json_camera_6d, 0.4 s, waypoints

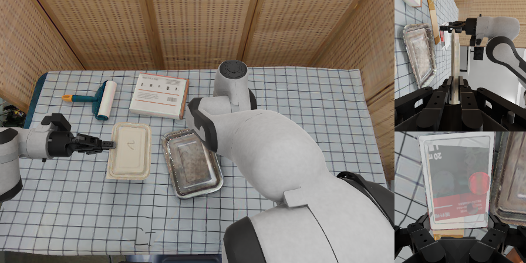R 95 -42 888, 2 35 94, -93 35 -11, 79. L -265 42 704, 98 4 18, 18 -37 -91, 9. Camera 870, 1 -37 -93
{"right": {"position": [0.095, -0.042, 0.888], "rotation": [0.368, 0.869, -0.329, -0.930, 0.350, -0.114], "gripper": 0.079}, "left": {"position": [-0.265, 0.042, 0.704], "rotation": [-0.028, -0.927, 0.373, 0.179, -0.372, -0.911], "gripper": 0.009}}

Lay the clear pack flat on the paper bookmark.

{"right": {"position": [0.101, -0.087, 0.940], "rotation": [0.314, 0.882, -0.351, -0.949, 0.289, -0.124], "gripper": 0.068}, "left": {"position": [-0.264, 0.042, 0.704], "rotation": [-0.027, -0.927, 0.374, 0.179, -0.372, -0.911], "gripper": 0.009}}
